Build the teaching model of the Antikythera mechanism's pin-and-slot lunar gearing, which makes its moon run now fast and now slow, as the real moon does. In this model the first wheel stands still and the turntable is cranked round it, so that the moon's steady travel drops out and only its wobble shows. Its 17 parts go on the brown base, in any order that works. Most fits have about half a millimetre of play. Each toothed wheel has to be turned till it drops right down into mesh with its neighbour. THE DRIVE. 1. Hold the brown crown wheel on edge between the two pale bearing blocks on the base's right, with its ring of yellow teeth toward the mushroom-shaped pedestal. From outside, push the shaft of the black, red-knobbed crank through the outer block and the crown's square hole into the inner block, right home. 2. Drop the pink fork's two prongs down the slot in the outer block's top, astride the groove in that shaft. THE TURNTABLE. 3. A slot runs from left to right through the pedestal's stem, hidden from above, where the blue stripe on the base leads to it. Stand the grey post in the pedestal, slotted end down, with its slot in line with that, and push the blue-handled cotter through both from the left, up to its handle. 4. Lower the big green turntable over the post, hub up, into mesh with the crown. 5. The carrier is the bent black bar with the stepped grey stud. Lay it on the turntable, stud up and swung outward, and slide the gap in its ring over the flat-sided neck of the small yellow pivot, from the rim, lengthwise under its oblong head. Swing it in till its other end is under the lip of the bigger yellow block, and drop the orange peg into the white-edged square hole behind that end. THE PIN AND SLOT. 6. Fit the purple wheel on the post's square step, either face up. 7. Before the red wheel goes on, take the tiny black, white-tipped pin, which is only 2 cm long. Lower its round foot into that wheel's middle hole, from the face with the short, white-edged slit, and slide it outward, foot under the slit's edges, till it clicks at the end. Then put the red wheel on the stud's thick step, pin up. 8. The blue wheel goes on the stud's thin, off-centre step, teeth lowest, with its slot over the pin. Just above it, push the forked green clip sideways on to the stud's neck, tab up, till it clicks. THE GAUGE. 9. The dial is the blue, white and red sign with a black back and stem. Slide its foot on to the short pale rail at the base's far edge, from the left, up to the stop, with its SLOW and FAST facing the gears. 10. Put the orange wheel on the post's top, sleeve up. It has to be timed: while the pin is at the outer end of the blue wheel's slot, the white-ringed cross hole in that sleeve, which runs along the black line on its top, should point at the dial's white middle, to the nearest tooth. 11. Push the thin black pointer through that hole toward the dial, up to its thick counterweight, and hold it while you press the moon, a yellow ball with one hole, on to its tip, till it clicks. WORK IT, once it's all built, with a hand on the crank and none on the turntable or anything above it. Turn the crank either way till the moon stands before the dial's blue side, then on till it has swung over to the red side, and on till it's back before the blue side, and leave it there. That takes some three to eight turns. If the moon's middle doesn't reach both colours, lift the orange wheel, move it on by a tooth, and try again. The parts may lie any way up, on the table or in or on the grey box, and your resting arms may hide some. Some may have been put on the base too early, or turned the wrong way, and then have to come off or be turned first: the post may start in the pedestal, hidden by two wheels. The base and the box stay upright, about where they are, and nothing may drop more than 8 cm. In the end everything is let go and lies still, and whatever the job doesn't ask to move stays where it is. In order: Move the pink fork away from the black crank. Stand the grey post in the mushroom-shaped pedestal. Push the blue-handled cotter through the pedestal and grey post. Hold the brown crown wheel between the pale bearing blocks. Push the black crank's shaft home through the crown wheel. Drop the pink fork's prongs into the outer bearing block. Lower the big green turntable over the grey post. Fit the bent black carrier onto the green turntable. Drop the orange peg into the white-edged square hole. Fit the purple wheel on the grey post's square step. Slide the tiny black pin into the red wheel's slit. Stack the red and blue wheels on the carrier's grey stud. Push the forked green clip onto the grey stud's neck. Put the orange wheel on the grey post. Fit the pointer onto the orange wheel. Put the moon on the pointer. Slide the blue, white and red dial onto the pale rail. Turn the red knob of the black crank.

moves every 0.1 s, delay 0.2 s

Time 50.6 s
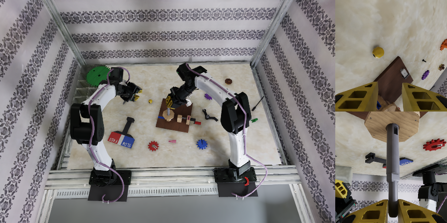C560 R496703369434571474538501407008 L458713396552577538550437559023

R499505501
R499510502
R499514502
R499516502
R499515502
R499513502
